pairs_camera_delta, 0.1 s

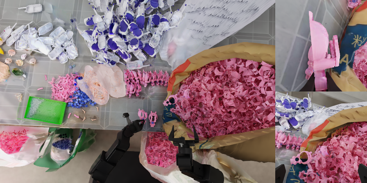R 236 185 1155, 5 -91 41, 96 -6 -27, 99. L 32 190 1422, 66 -37 66, 56 -34 -75, 13. Camera 1509, 0 -13 -99

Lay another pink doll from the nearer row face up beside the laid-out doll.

R: grip=-1 | L: position x=+0 y=+6 z=+1 rotation rx=-1.1 ry=+4.3 rz=-1.1 grip=-5
